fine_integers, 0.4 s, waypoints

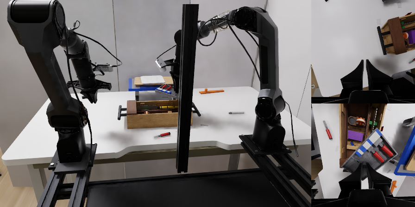R 293 -69 134, 9 7 -99, 98 15 10, 11. L 227 271 131, 33 -9 -94, -25 -97 0, 6. Camera -617 126 475, 91 -10 -40, -11 -99 0
29257,-6890,13404,20240,23726,1739,1084,22707,27126,13074,30246,-3911,5314,649

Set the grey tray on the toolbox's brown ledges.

26908,-3135,11988,13544,27854,1653,0,22695,27107,13099,30227,-3907,5321,600
